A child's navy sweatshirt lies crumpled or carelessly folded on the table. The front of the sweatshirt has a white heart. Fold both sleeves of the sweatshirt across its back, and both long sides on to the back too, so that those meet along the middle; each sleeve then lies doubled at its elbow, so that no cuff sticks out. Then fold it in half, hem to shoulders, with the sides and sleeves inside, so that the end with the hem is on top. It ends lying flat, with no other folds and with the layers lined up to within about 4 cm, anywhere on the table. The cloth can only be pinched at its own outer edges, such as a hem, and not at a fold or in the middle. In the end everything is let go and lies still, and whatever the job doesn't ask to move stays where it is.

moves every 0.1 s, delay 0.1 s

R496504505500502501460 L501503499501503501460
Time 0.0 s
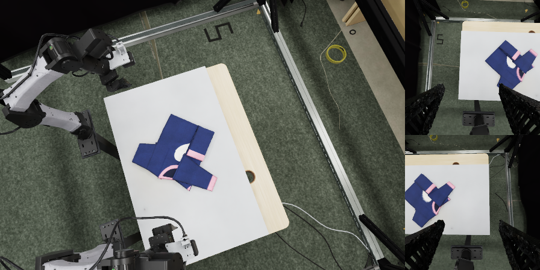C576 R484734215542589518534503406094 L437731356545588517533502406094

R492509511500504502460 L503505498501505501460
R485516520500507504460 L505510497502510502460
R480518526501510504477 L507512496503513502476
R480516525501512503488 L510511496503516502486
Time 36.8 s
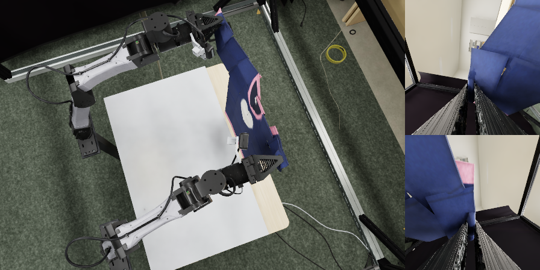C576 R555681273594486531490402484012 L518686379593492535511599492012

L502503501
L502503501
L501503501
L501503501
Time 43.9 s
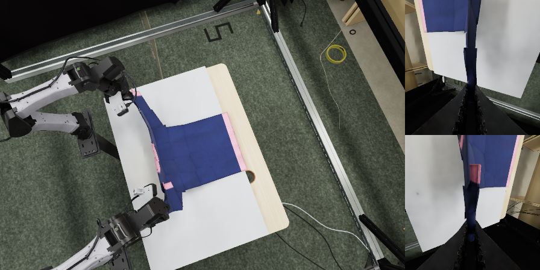C576 R473764243537590523584457532012 L430770348540591504414539469012

R471529493501499504490 L484520488499505498490
R465538489500499505490 L476528486498504499490
R472529491500500504490 L483518488498504499490
R473528490499500504490 L484517488499505499490
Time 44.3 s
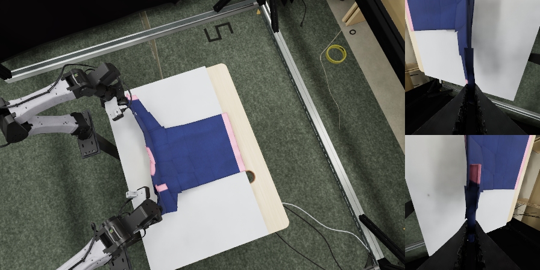C576 R465772241535591524585459534012 L423778346538592503412537469012

R472531490499500504490 L483520487499505500490
R465539486498500506490 L475529484498505503490
R472531488498500505490 L482520487498504502490
R475528489498501505490 L484517490499504501490
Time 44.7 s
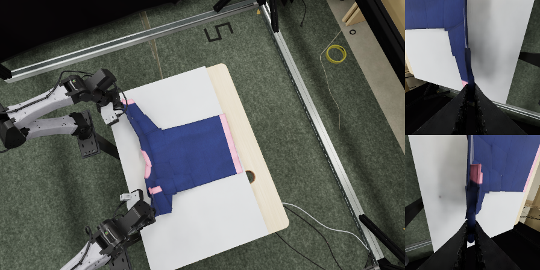C576 R458779239532592523585461536012 L416785343535594502411534471012

R477526489498501504490 L485516491499504501490
R475529488498500505490 L483518490499504502490
R477527487498501505490 L485516490499504502490
R480524489498501504490 L487513491499504502490
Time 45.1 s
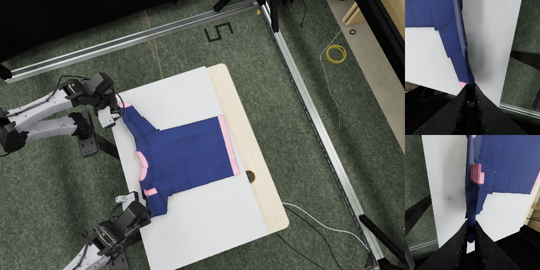C576 R453785238531592523585463537012 L412791341532595501409532472012

R482521490498501504490 L489510493499503501490
R484519490498501504490 L491508494
R485518490498501504490 L491508494499502501490
R485519490497501504490 L492508493
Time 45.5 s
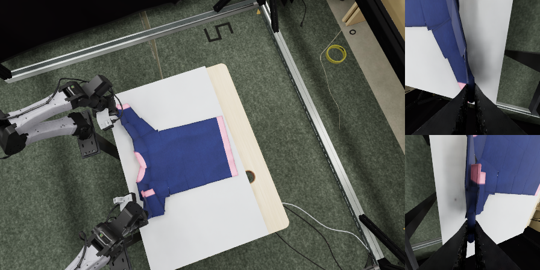C576 R450788237530593523585463537012 L409794340531595501409530473012

R484519490497500504490 L491508493499502501490
R485519490497500504490 L491508493500502501490
R487517490498501504490 L492506494
R488515490498501504490 L494504495
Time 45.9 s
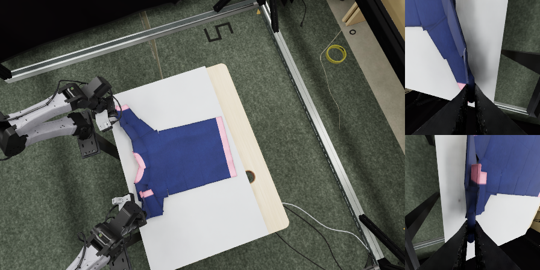C576 R449790236529593522585464538012 L407796339530595501408530473012

R490513491498501504490 L495503496
R490512491498500504490 L496503496
R490513491497500504490 L496503496
R490513491497500504490 L496503496
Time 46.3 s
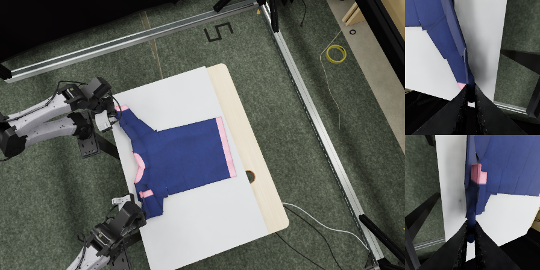C576 R448791236529593522586464537012 L407796339531595501408530474012

R491511492498500503490 L496502496
R493507495 L497501497
R494504497 L497501497
R495503497 L498501498
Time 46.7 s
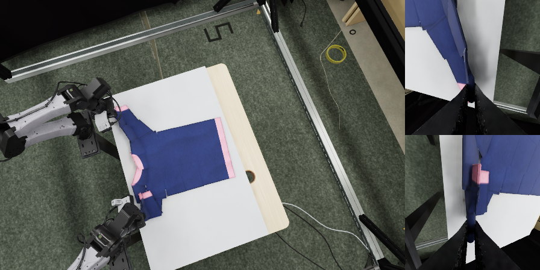C576 R447793235529593522586465537012 L407796339531595501408530475012

R496502497 L498501498
R497502497 L498500498
R498502498 L499500498
R498501499 L499501498
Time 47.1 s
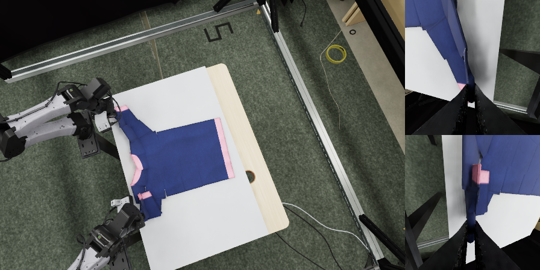C576 R446793234528594521586466538012 L407797339531595501408530475012

L498501498
L498501499
L499500499
hold
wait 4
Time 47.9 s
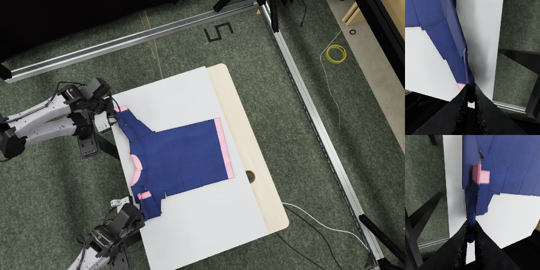C576 R446793234528594521586466538012 L406797339530595501408530475012

hold
R500500500500500500520 L501499500500500500519
R500500500500500500520 L501499500500500500519
R500500500500500500516 L501499500500500500515
R502499501
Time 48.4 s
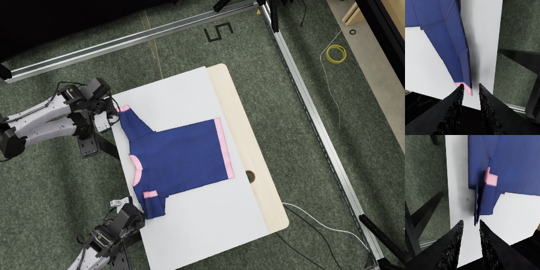C576 R445794234527594520587467538030 L406797339530595501408529475029

R502499502
R502498502
R502491502 L501491501
R502483502 L501483501
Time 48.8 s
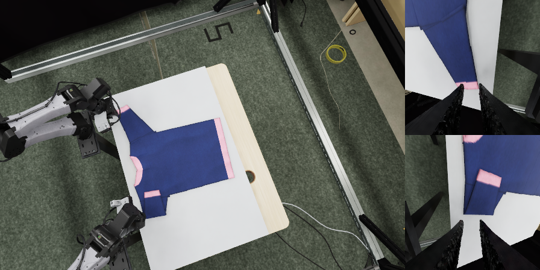C576 R445794234526594520587467538030 L406797339530595501408529475029

R502471503501503500500 L502471502499497499500
R504459506503506500500 L502464503499495499500
R504466508504512501500 L501472503496488499500
R503480508504518503500 L500484503493482500500
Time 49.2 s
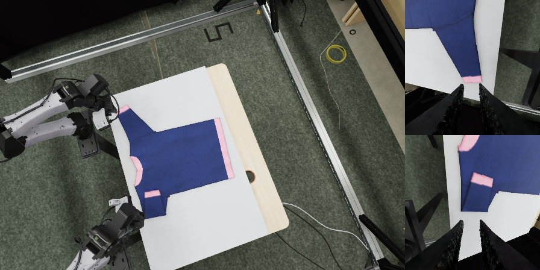C576 R446786235527594522588466535030 L407788340532595502409531474029

R502493508503522504500 L500495503491477500500
R506496509504526504500 L503499505491475499500
R509494512506529502500 L505498507491473498500
R512492514508530500500 L507498509492472497500
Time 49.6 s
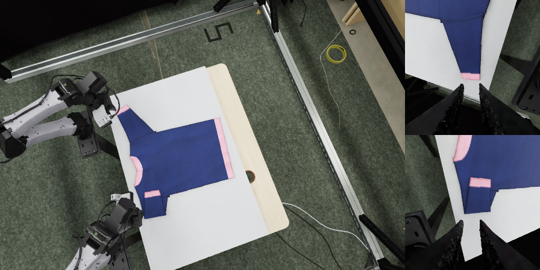C576 R443787236523596518596474515030 L407787340530595502417527451029

R514490518510530499500 L509498511493472496500
R516489520511531498500 L511497512493472495500
R516489521511531498500 L511498513494471495500
R516489522511530498500 L513498515494471495500
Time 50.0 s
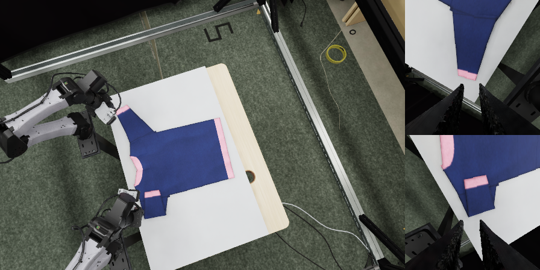C576 R443788238523596516597478491030 L407787341528596501430521431029

R516490522511530498500 L514497516495471494500
R517489522511530497500 L514498517495471494500
R516490522511530497500 L514497517496471494500
R516489522511530497500 L514497518496471494500
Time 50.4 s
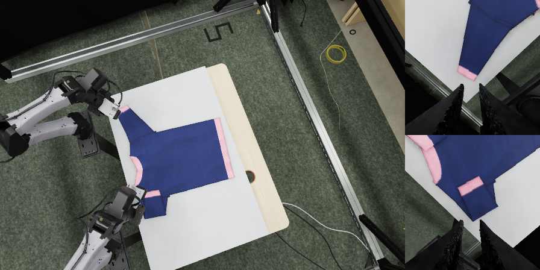C576 R443789241523596513592483465030 L408788343528596501451515414029

R516489523511531497500 L514497518497471494500
R516490523511530497500 L514498519497471494500
R516491523511530498500 L514497519497471494500
R516491522511530498500 L513498520497470495500
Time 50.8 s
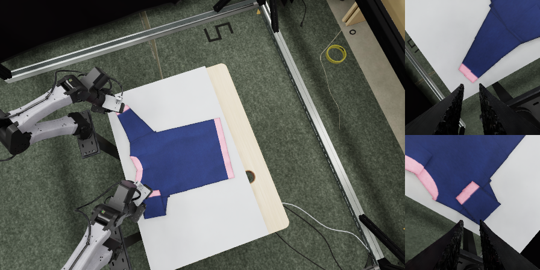C576 R443790244524596512580488441030 L410788345529596501475509404029

R515491522510529497500 L512498520498471495500
R515491521510527497500 L512498520498473495500
R514490518509522496500 L511497520500478495500
R514490517508521496500 L510497519500479496500
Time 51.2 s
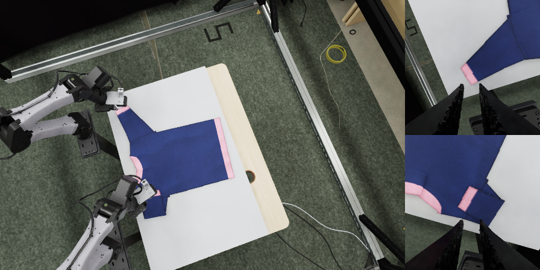C576 R443791248524596511562494422030 L412789347529596502500502400029

R514491518508521496500 L511496519501479496500
R514491517507518496500 L510496519501481496500
R513492515506515496500 L511495519502484496500
R513491514505513496500 L511495518503486496500
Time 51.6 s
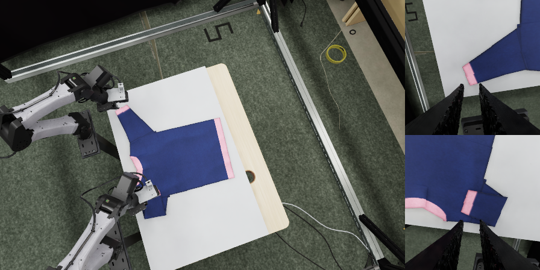C576 R443792251524596511547498412030 L413790348528596502517497402029

R512491513504509495500 L511494518504490496500
R512491511503506495500 L510493517506493496500
R511491509503504494500 L510493516506496496500
R511491509503503494500 L510493516506497496500
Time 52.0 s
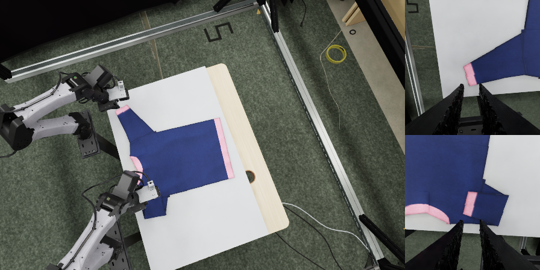C576 R444792252524596511540500408030 L413790349528596503525495403029

R511491509502502494500 L510492515506498496500
R511491509502501494500 L510492515506498496500
R510492508502501495500 L509493514506498496500
R507495505501501496500 L506496510504499497500
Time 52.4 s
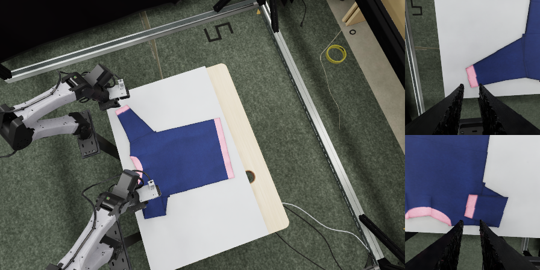C576 R445790253527596512539501408030 L414789351529595506527497404029

R504498502 L503499505
L501500502
hold
hold
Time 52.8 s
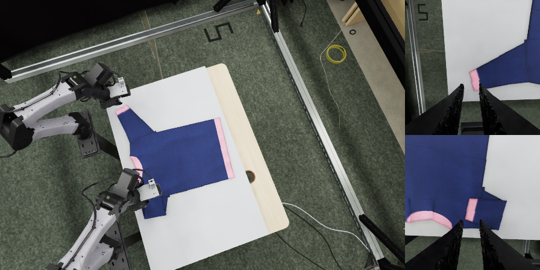C576 R447790254530595512538500407030 L416788353531595509527500404029

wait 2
R500505502500504501500 L499507499500497501500
R501509504500508501500 L499513500500493501500
R504518507500515500500 L499525499499487501500
R506521509501519500500 L497536497498483501500
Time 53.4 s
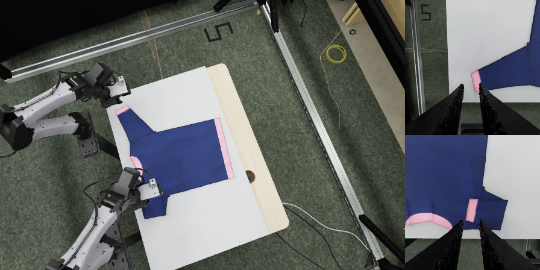C576 R447791255530595510534499406030 L416789355531594511532501405029

R506516508502517499500 L497532496498486501500
R508515507502513499500 L499526499500487500500
R508514506503510498500 L502521502501488499500
R508516504501507499500 L501522500501489500500
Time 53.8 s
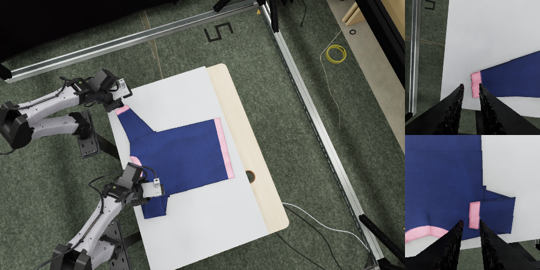C576 R448797258531595506520499402030 L415797354529595514544500410029

R507515501501506499500 L499521498500491501500
R505515497500504500500 L499517498500493500500
R504515495 L498515498500496500500
R503516491498502501500 L498514498
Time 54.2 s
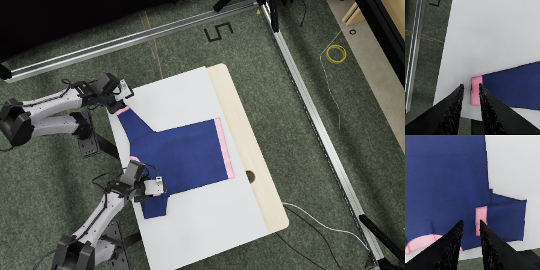C576 R450800262532594508516503401030 L416802355529594517552500415029

R502518488497502501500 L497514497499499501500
R500517487496501501500 L497513496
R499516488496501501500 L496513495
R499515488496501501500 L496512495
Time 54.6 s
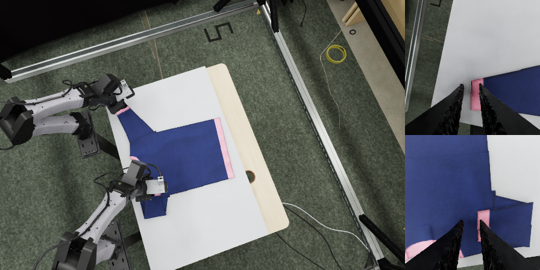C576 R450803262533594508515503401030 L417803356529594518553500415029

R499513487496501501500 L496511495
R499512486496501501500 L495510495
R498511486496501502500 L495509494
R498511485496501502500 L494509494
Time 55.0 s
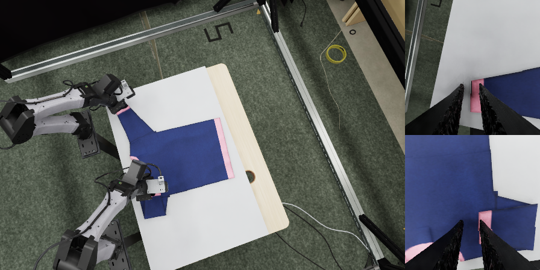C576 R451804263533594509515504401030 L417804356529594518553499415029

R498510485495501502494 L494509494499500503495
R498510485495501502494 L495507495499500502495
R497508487496500502500 L498504497
R498506491497500501500 L499502498
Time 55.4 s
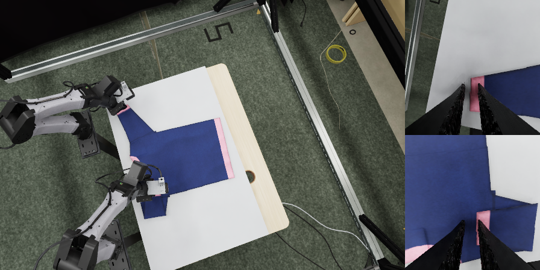C576 R451805261532594507514502401025 L416806355528595517553500415025

R498503495 L499501498
R499502497 L499501498
R498501497499500501476 L499501498499500501475
R498501497499500501476 L499501498499500501475
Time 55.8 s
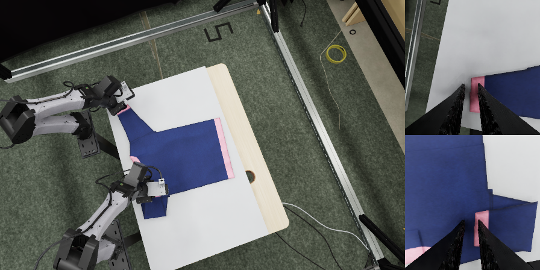C576 R451806259533594505514501401017 L416806355528594518553500415018

R498501499500499501492 L498501498499500501489
R497501500 L498501498499500501489
R498501500 L498501498499500501489
R498501500 L498501498
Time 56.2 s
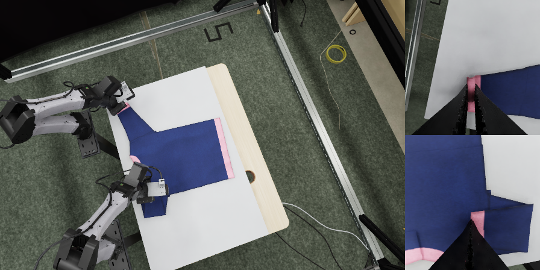C576 R451806259533594505514501401000 L416806355528594518553500415012

R498501500 L498501498
R498501500 L498501498
R498501500 L498501498
L498501498
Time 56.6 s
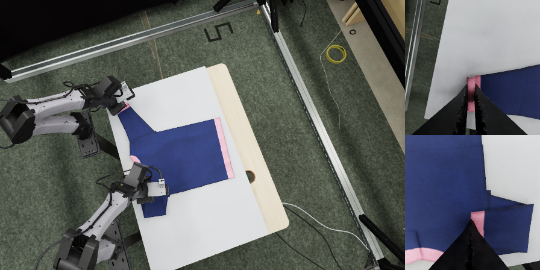C576 R451806259533594505514501401000 L416806355528594518553500415012

L498501499
L498501499
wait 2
R499496500
R499493500
R499483499
R500474499
R499466501499501499532
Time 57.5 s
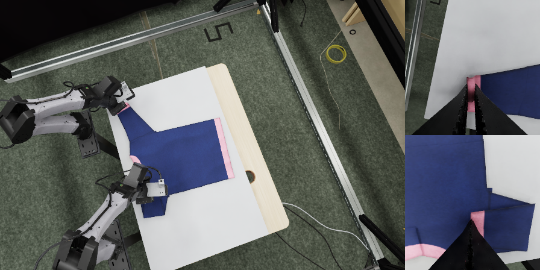C576 R449805258529596504515500401000 L416806355528594518553500415012

R500458505501501497532
R499461507502501496521
R496468504502501496500
R497477504501501496500
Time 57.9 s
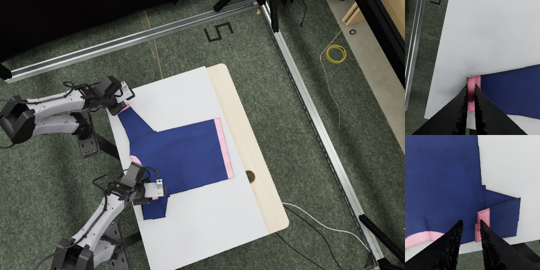C576 R448798257528596504515500401032 L416806355528594518553500415012

R501481505502502496500
R506482508503502495500
R507482510504502494500
R507482511504502494500
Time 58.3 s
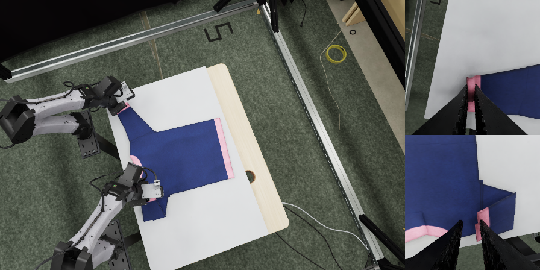C576 R446798256527596502515497401032 L416806355528594518553500415012

R507482511505502494500
R508484509504502494500
R507489504502501495500
R505495501500501497500
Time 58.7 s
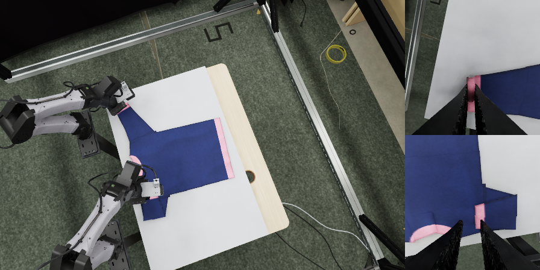C576 R447794259530595505514501401032 L416806355528594518553500415012

R502499500
hold
hold
hold
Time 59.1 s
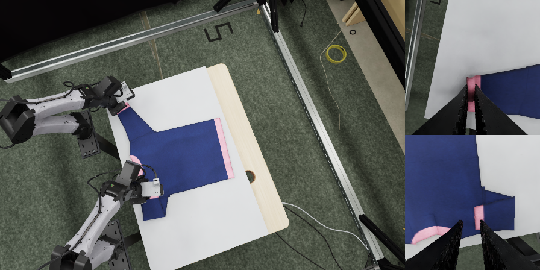C576 R447793258532595505513501401032 L416806355528594518553500415012

hold
R502507499
R504514497
R506522496
